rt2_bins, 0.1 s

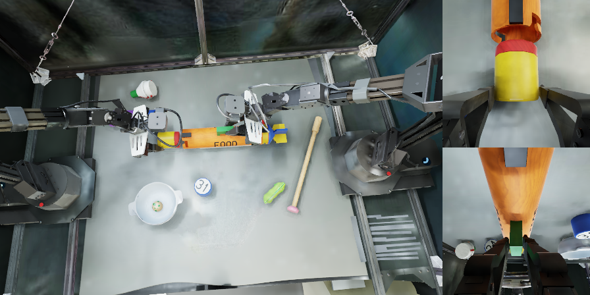R 123 -54 90, 3 68 -73, -100 3 -1, 16. L 130 160 36, -1 -48 -88, -100 4 -1, 52. Camera -181 -17 835, 32 -1 -95, -9 -100 -1

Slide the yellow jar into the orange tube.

0 128 128 128 128 128 128 255 128 125 128 126 127 129 106
